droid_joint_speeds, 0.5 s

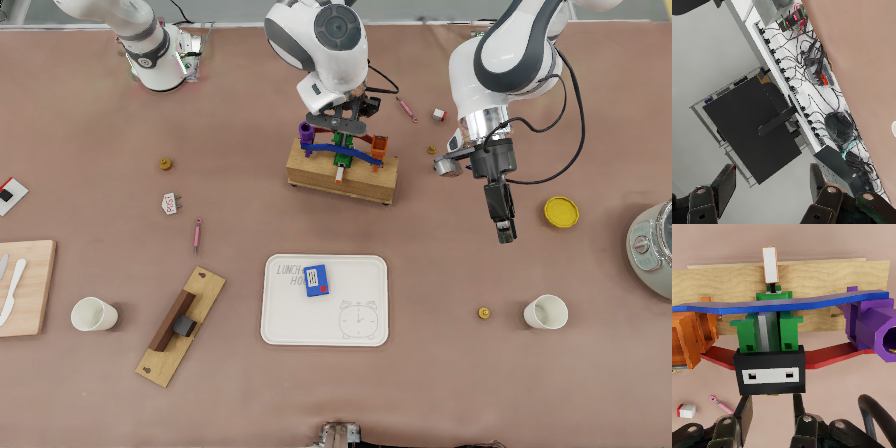R joints 47 19 11 -99 10 114 67, 294 29 228, -24 6 -97, -22 -98 -1, 33. L joints -38 -1 8 -132 113 137 -13, 622 314 326, 94 19 -29, -35 45 -82, 60. Camera 852 20 1050, -33 -2 -94, -1 100 -2

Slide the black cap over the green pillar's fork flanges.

[-0.01, 0.04, -0.03, 0.06, 0.00, -0.03, -0.04, 0.60, 0.00, 0.00, 0.00, 0.00, 0.00, 0.00, 0.00, 0.29]
